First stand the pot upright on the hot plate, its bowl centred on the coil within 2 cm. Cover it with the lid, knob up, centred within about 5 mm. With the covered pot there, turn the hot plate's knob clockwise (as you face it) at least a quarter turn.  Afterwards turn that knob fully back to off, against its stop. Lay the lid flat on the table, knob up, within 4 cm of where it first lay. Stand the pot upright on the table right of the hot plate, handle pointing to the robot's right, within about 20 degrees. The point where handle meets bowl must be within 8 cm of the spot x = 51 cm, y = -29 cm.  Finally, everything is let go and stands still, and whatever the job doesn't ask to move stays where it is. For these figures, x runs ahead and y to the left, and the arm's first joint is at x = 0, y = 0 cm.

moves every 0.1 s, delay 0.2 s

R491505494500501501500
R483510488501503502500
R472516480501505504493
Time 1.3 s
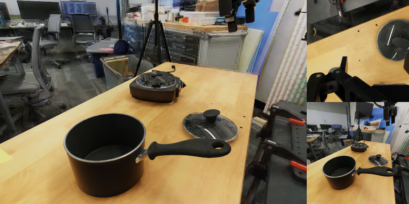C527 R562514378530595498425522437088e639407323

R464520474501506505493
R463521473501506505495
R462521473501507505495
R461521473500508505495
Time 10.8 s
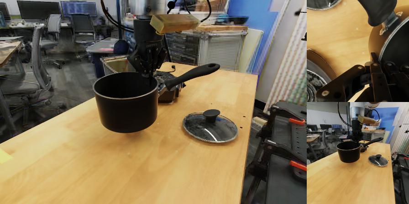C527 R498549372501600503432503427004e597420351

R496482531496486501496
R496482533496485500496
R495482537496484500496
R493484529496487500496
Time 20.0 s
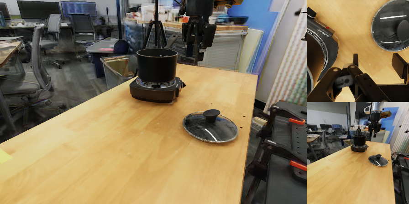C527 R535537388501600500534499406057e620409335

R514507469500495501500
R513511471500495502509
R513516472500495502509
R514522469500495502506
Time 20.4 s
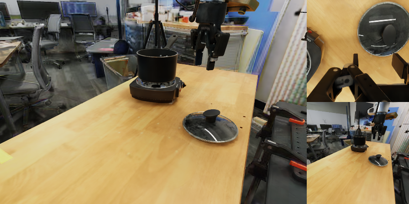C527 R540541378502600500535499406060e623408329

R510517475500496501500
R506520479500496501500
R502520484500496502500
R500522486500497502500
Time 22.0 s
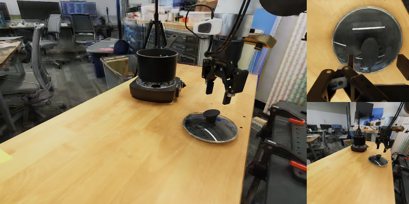C527 R548561366501600501539500408070e618409335

R492501501
R492500501
R492500500
R493500500
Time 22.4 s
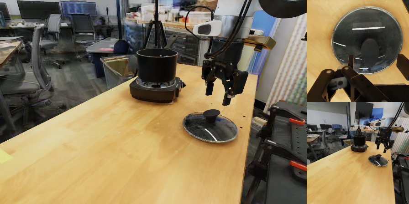C527 R548561366501600501539500408070e618409336

R495500500
R497501500
hold
hold
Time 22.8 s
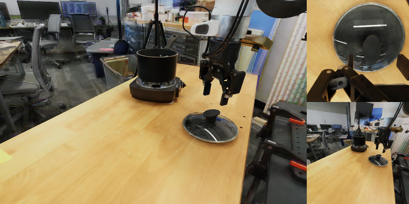C527 R546561366500600500540500408070e617410337

hold
hold
hold
hold
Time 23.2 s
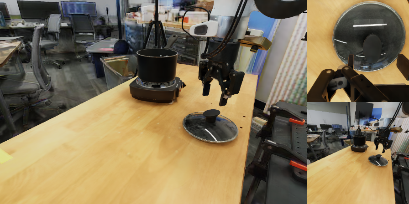C527 R546562366500600500540500408070e616410338

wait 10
R501506499500496500500
R501514499500493500500
R501521499500492500491
R500525498499494501491
R499526499498496502494
R498524499497497502500
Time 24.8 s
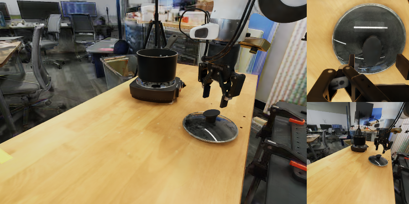C527 R547564366502600502547501412061e615410340

R497520499498497502500
R496517499498498502493
R495515498498499502493
R494515498498500502495
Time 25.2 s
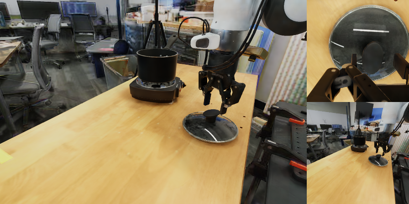C527 R548569366502600502550501413060e612412346

R493515498
R493513498
R493510498
R493507499
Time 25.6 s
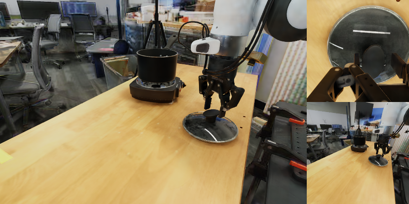C527 R548572366502600501550500413054e610413349

R494506499
R494505499
R495505499
R495505499
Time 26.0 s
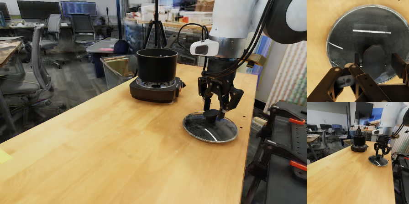C527 R547573366501600501550500413054e609414351

R497504499
R498502500
hold
hold
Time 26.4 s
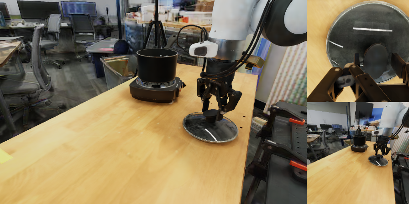C527 R546574366500600500550500413054e608415352

hold
hold
hold
R501499500500500500460
R501499500500500500460
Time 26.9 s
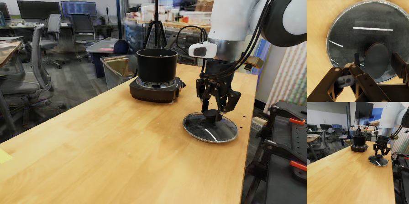C527 R546574366500600500550500413054e608415352

R501499500500500500460
R501499500500500500460
R501499500500500500463
R501499500500500500463
